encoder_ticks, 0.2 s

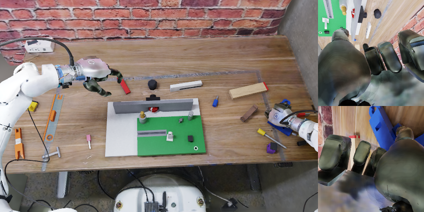R joints -61 -59 4 -75 -116 30 -34, 533 -570 22, 37 -34 -87, -68 -73 0, 51, tips 39 -131 243, 40 -193 243, 32 -140 150, 53 -143 142, 67 -149 120. L joints 20 66 27 -99 2 -32 -43, 534 167 310, -8 -38 -92, 80 -57 17, 45, tips -9 140 240, -10 197 238, 4 149 142, 22 154 132, 41 162 118. Camera 0 22 1123, 48 -2 -88, -5 -100 0
1359,1372,2098,1194,724,2394,1661,51,39,-131,243,40,-193,243,32,-140,150,53,-143,142,67,-149,120,2270,2795,2359,920,2069,1685,1557,45,-9,140,240,-10,197,238,4,149,142,22,154,132,41,162,118

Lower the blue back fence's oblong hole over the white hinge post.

1359,1372,2098,1194,724,2396,1662,47,39,-131,243,40,-193,243,32,-140,150,53,-143,142,67,-149,120,2270,2795,2359,920,2069,1685,1557,45,-9,140,240,-10,197,238,4,149,142,22,153,132,41,162,118
